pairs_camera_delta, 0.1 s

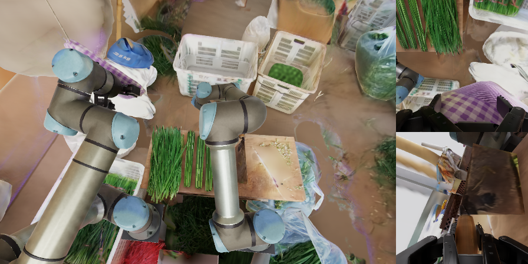R 225 10 1079, 75 62 -23, -31 64 70, 33. L -274 -143 775, 3 2 100, -100 -7 3, 88. Camera 1028, 1 -52 -85

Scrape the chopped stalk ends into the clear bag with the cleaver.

R: position x=-14 y=+1 z=+2 rotation rx=-0.1 ry=-0.2 rz=+0.0 grip=-33
